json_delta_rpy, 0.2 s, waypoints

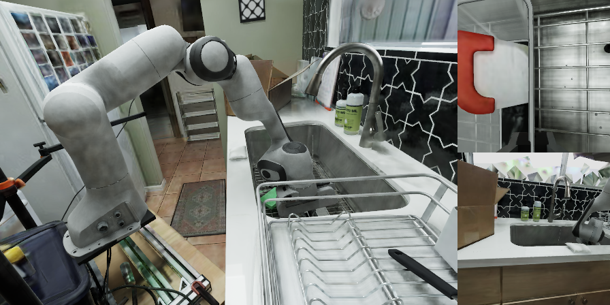R 480 -343 93, 14 -13 -98, -69 69 -19, 2. Camera -111 -625 677, 60 67 -44, 70 -71 -12

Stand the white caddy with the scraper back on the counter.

{"arm": {"position": {"x": -0.3, "y": 0.5, "z": 48.2}, "rotation": {"roll": 0.0, "pitch": 0.1, "yaw": 0.0}, "grip": 0.00}}
